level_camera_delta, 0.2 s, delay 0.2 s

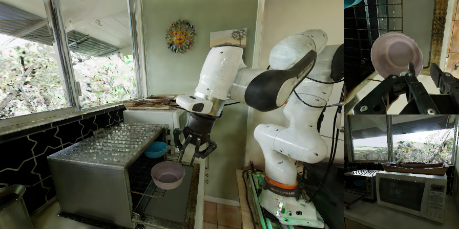R 37 241 389, -31 95 7, 91 32 -26, 32. Camera 476, -1 22 97, 100 4 0

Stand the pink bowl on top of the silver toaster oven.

R494516495501498495501
